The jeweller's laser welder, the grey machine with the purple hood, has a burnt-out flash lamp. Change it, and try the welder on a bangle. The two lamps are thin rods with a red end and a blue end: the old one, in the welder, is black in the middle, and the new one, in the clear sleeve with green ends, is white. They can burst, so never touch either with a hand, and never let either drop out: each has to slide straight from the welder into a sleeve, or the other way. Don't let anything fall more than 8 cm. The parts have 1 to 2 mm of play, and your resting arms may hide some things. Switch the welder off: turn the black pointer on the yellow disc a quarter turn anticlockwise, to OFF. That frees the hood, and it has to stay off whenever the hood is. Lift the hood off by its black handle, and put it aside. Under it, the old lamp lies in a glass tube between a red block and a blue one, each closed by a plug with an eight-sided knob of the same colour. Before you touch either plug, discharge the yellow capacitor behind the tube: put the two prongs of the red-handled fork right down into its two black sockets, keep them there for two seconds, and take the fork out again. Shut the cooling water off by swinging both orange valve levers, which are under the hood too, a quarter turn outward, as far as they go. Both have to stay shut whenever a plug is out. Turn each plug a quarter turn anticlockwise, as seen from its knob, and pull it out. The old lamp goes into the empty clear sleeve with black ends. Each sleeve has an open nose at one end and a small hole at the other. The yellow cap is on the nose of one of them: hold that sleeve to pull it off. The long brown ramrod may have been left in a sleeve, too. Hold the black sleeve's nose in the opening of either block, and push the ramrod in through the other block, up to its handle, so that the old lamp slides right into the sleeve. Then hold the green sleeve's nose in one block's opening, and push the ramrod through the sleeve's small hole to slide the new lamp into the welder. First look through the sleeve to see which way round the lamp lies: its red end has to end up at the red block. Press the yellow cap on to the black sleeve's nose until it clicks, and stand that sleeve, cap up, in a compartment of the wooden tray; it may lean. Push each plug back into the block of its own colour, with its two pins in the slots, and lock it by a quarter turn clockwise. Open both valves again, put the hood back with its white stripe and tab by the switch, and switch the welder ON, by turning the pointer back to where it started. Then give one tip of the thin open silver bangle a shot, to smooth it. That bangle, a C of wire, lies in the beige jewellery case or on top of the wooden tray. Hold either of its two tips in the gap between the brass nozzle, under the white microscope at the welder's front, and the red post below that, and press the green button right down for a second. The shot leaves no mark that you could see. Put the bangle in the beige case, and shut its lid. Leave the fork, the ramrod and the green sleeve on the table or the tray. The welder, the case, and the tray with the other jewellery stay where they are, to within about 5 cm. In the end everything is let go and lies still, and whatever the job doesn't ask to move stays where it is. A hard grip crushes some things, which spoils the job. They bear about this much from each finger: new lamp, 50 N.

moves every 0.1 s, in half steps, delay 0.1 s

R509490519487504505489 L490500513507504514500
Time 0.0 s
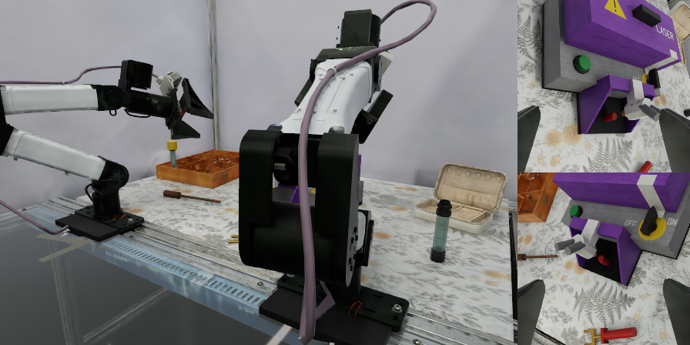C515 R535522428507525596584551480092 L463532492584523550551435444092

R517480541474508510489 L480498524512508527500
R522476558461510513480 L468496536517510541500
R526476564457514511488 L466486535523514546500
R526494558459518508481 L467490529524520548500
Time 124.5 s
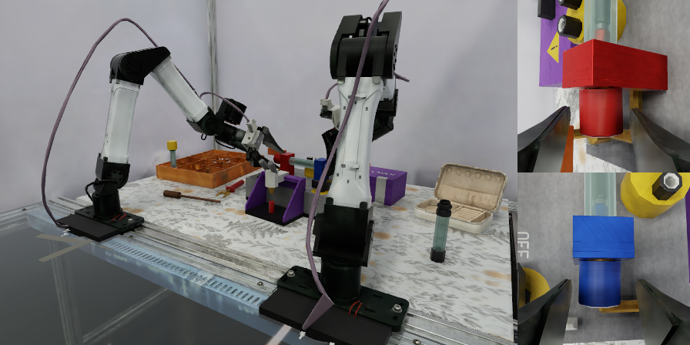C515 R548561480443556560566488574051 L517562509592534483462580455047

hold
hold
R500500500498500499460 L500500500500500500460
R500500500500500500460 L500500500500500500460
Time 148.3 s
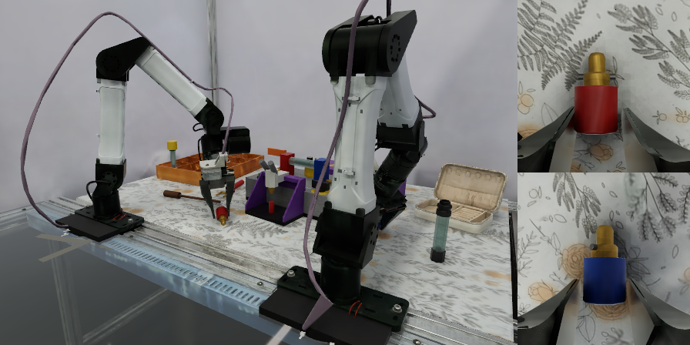C515 R565587441478584549590497545036 L475587460516585449402509482035

hold
hold
R501498503
R501498503503500499530 L501500498500500500529
R501498503503500499530 L501500498500500500529
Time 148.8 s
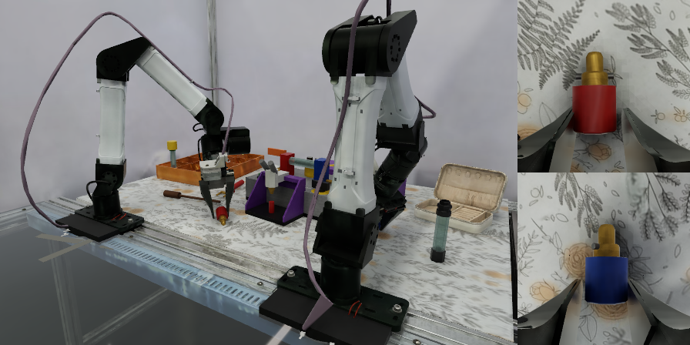C515 R565587441478584549590498544038 L475587460516585449402508482037

R501498503503500499523 L501500498500500500523
R503496503
R503496503
R503496503
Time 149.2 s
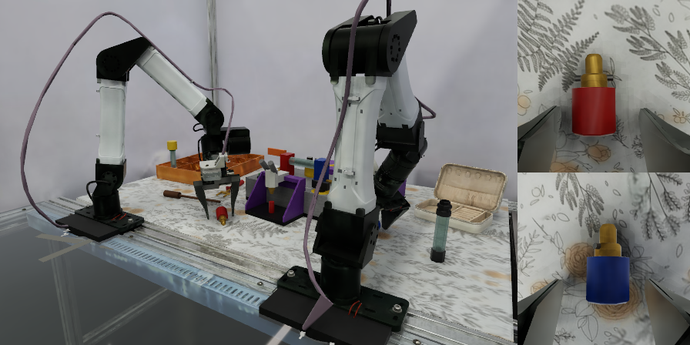C515 R565587441478584549590498544064 L475587460516585449402508482061

R503496503
R503496503
R503496503
R503496503
R503496503
R502496505
R502496505
R502496505
R502496505
R502496505
R502496505
R503498503
R503498503
R503498503
R501498503
R501498503
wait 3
R501460503 L499460502501498498500
R502420501 L497420501
R503406499503506499500 L493406506504492500500
R507408499503510497500 L496398509508488497500
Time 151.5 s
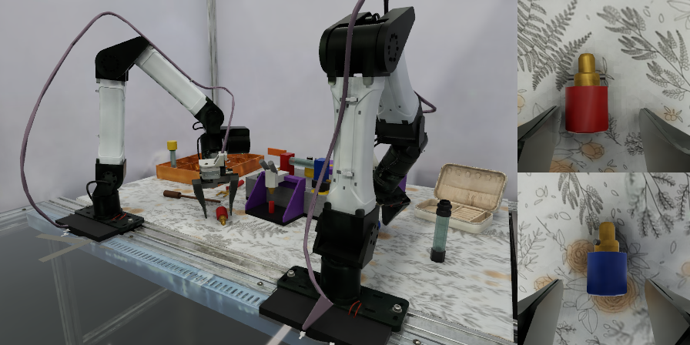C515 R565582441479584551590495544064 L474584459514585449402506482061

R500440489500514500500 L486420511509484500500
R499464482496516505500 L475442511509482504500
R507466484499522502500 L467448516513474506500
R516458485503526497500 L464442521518468504500
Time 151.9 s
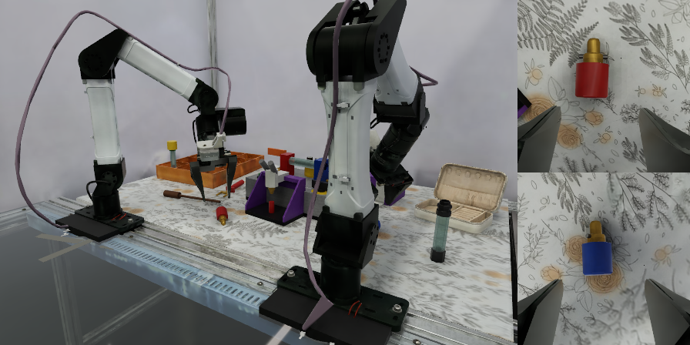C515 R566572441483582555591492540064 L472575460518587454403507476061

R523444484509536491500 L458436529523458504500
R527440479509546489500 L449440534526452505500
R529448474511554490500 L445452539525446509500
R533456471511558490500 L443460542524444511500
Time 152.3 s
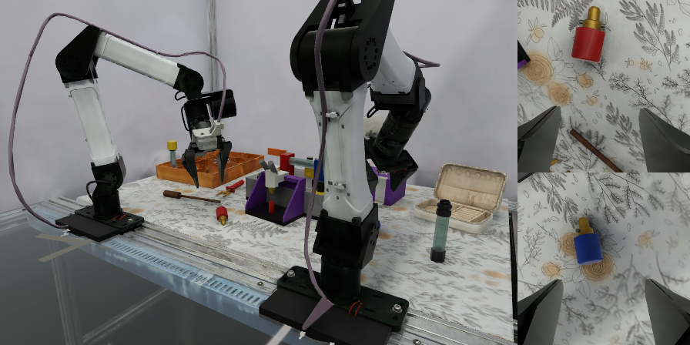C515 R567562440495578563596486525064 L468566464525591466409511461061

R537464473510560492500 L444466545525442509500
R538464473511562490500 L447468549525440507500
R540466474511564490500 L450470552526440505500
R540468474513564491500 L452470553525438503500
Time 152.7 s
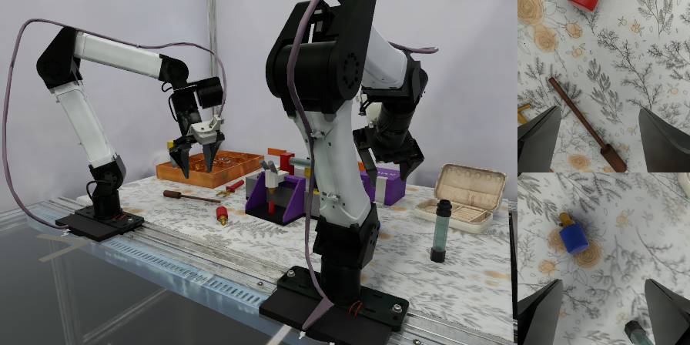C515 R570555436515573567598481499064 L460561469528595483421513440061

R540468474514564489500 L455472556526438501500
R539470476514564489500 L455472556527438499500
R538472473512564488500 L458472560526438496500
R541472472513564486500 L459474562527438494500
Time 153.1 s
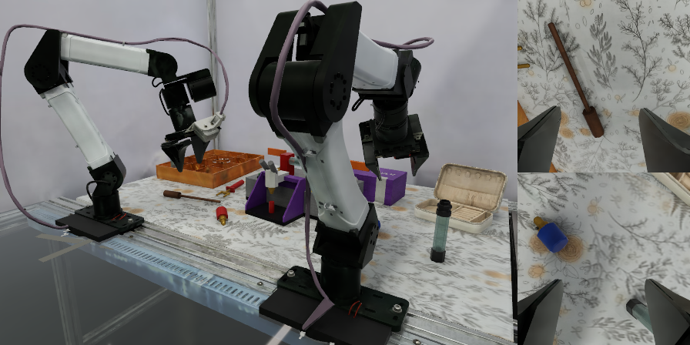C515 R573551431535567565593478472064 L454557474529596501438520424061

R544474471513566486500 L460474563526438492500
R544476470514566484500 L462474564526438490500
R544476470514568484500 L467474564527438488500
R545476468515568482500 L469474565528438486500
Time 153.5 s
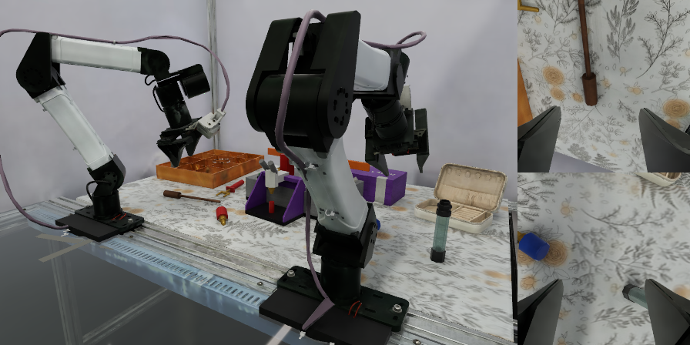C515 R576548427554562557582477448064 L449555481528594519460529413061

R546476466515568481500 L472474566528438482500
R545476463515570481500 L476472568530438478500
R543478463516570479500 L479470570531440475500
R543478463516570479500 L484468570532440473500
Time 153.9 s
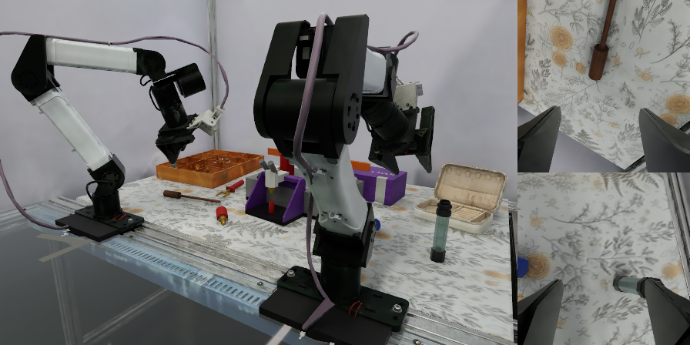C515 R579546423570556544564477427064 L444553488524591535484539409061

R541480462517570477500 L486468570531440470500
R540484459517570477500 L488468571531440470500
R538486460517570477500 L488470571532440468500
R536486459517570477500 L488470571533442467500
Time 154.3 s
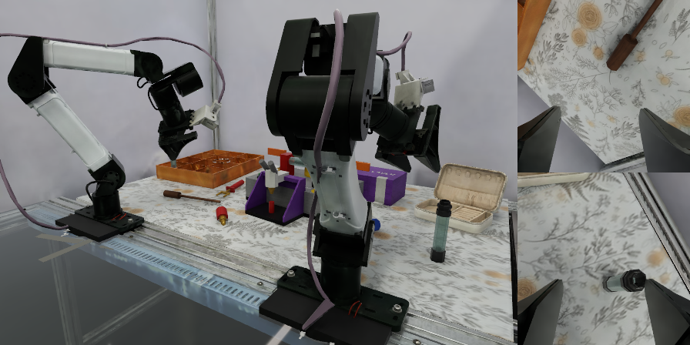C515 R583544419583549527541479411064 L441552495520585549511548413061

R535486461517570477500 L485470572535442467500
R533486460518568475500 L484468574535442466500
R532486459518568475500 L484468574535442466500
R530482459517568472500 L484470574536442464500
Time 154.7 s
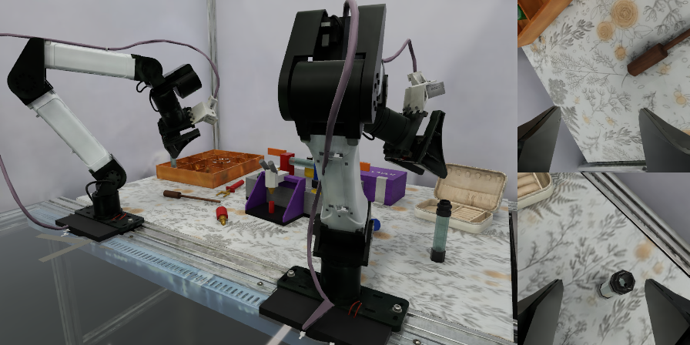C515 R587546416590543506514485402064 L438551502514577562535555424061

R529486460516566474500 L484470574538442465500
R526488461515566472500 L484470574539442463500
R522502462515562476500 L484470574541442464500
R518514460512560479500 L483472576541442464500
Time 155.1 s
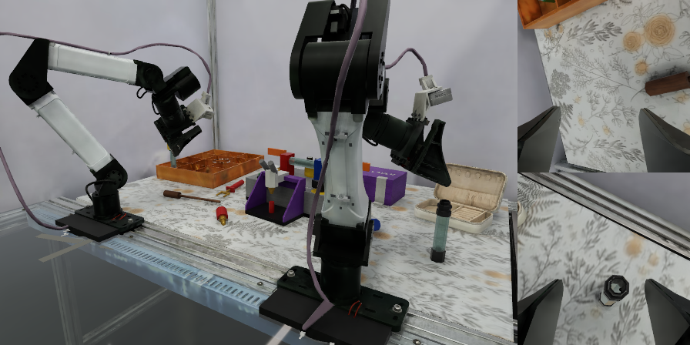C515 R589548413591539485486494401064 L436551509506569573558557442061

R514504465506544483500 L483474576541444464500
R512490468501530483500 L483474576541444462500
R512474474497518481500 L483474576543444463500
R513466482493510481500 L483474576544446461500
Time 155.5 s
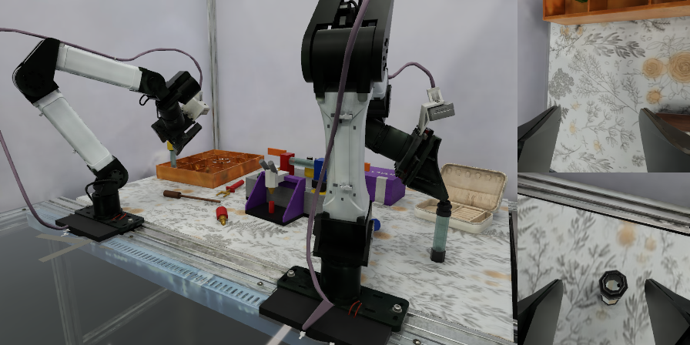C515 R590553410587540471468502405064 L433552517496559580576554464061

R514466484490508482500 L483474576544446461500
R514466484488506483500 L483474576547446460500
R514466484488506483500 L483474576549446461500
R514466484485506484500 L484476574549446461500
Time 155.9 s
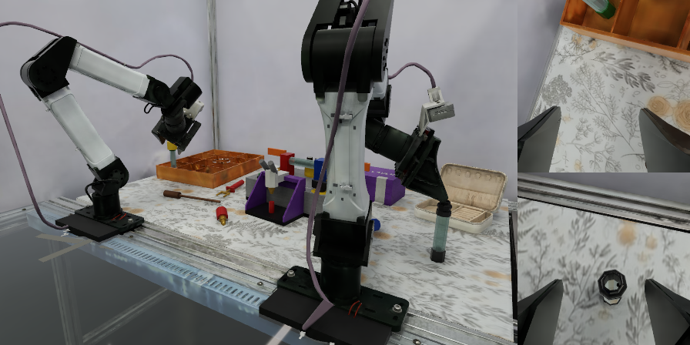C515 R590553410587540470466504406064 L431554526485550585587547488061

R514466484485506484500 L481476575549448461500
R514466484485506484500 L483474576551448460500
R514466484485506484500 L483478576554448459500
R513466486485506484500 L485480577554448459500
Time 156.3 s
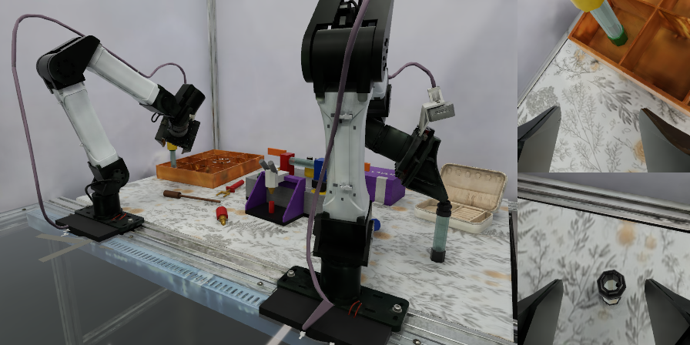C515 R590553410587540470466504406064 L430556535473540587593535513061

R515466487485504484500 L487482573553450460500
R515468487485504484500 L487480569550456463500
R515468487485504484500 L490474561547462469500
R515468487485504484500 L491464549541470472500
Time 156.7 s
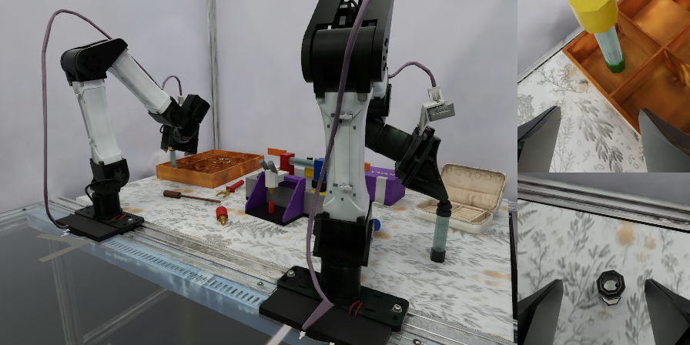C515 R590553410587540470465504406064 L429561543461532587592521534061

R515468487485504484500 L493464541534474478500
R515468487485504484500 L493466534529478480500
R515468487485504484500 L494470532525480483500
R515470487485504484500 L494474532522480486500
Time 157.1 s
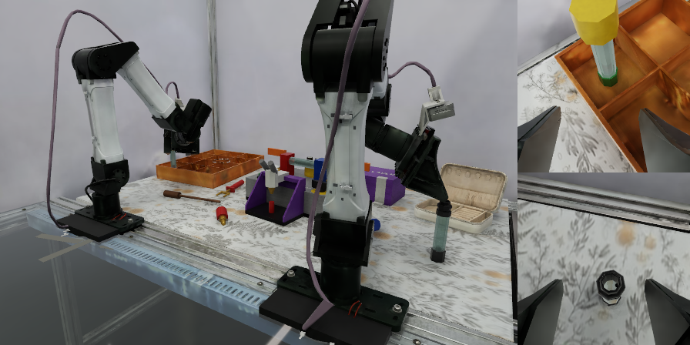C515 R590553410587540470465504406064 L430563546457528586590512541061

R515468487485504484500 L494472532522482486500
R515470487485504484500 L494472532522482486500
R515470487485504484500 L493470530521484488500
R515468487485504484500 L493468525520484489500
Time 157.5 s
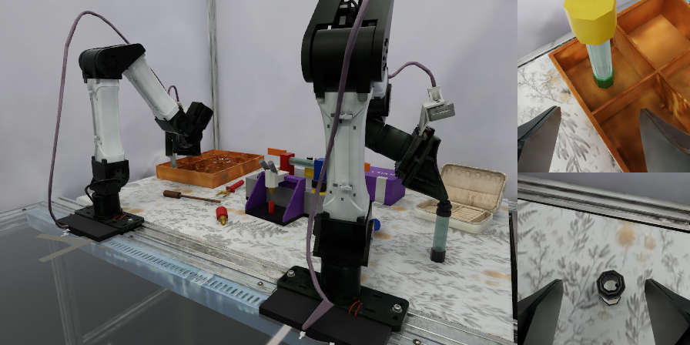C515 R590553410587540470465504406064 L430565548455528585589509544061

R515468487485504484500 L494462524519486491500
R515470487485504484500 L493460521519486491500
R515470487485504484500 L493460521519488493500
R515468487485504484500 L493460521519488493500
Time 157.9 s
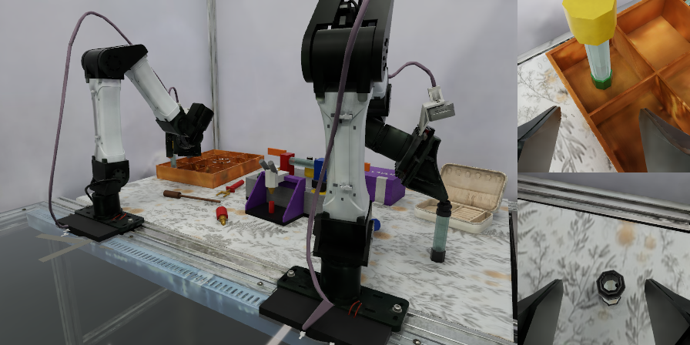C515 R590553410587540470465504406064 L430565549454527585589507546061

R515470487485504484500 L493462521518488495500
R515470487485504484500 L492462518516488494500
R515468487485504484500 L492464518515488496500
R515470487485504484500 L492464518515488496500
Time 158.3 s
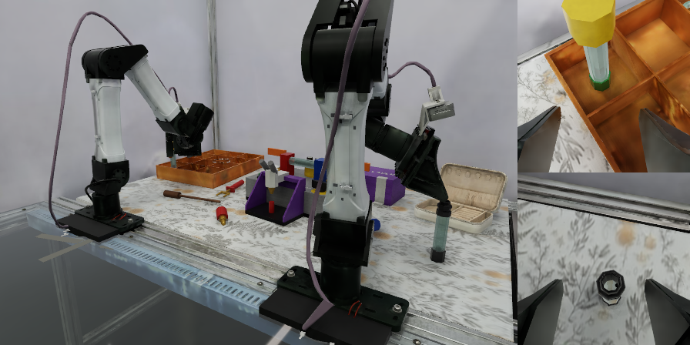C515 R590553410587540470465504406064 L430565549454527585589506546061

R513470486485504484500 L492464518515488496500
R515470487485504484500 L490464517515488496500
R515470487485504484500 L490464517515488496500
R515468487485504484500 L490464517515488496500
R515470487485504484500 L490464517515488496500
R513470486484504486500 L490464517515488496500
R515470487485504484500 L493468516513490495500
R515470487485504484500 L495476511511494496500
R515468487485504484500 L498490504505498498500
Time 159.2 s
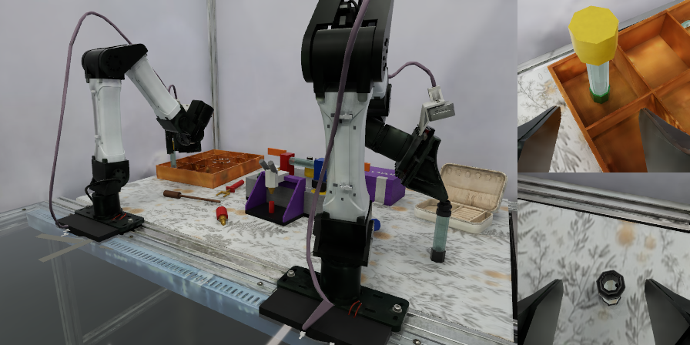C515 R590553410587540470465504406064 L429562551451523584587502550061

R515470487485504484500 L500496500
R515470487485504484500
R515468487485504484500
R515470487485504484500
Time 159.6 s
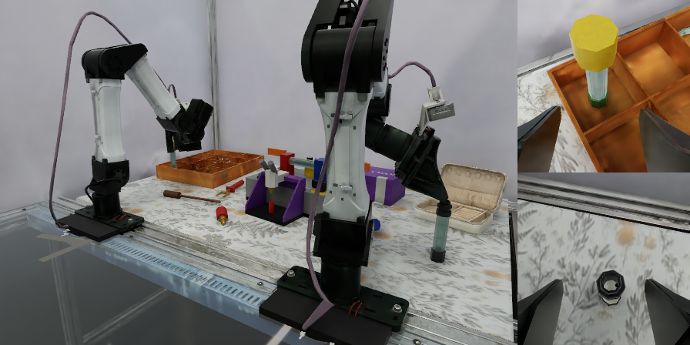C515 R590553410587540470465504406064 L429561552451522584586501550061

R513470486484504486500
R515470487485504484500
R515468487485504484500
R515468487485504484500
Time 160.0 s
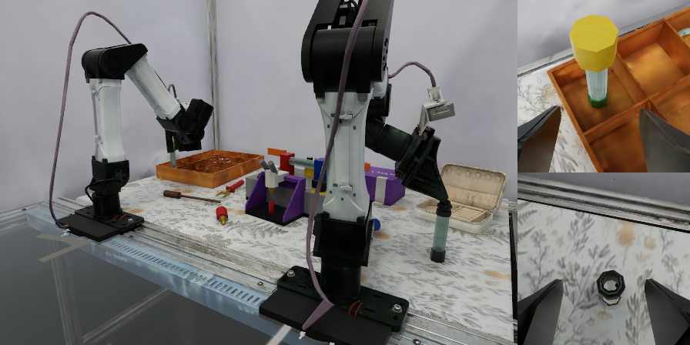C515 R590553410587540470465504406064 L429561552451522584586500550061

R515470487485504484500
R515470487485504484500
R515470487485504484500
R515470487485504484500
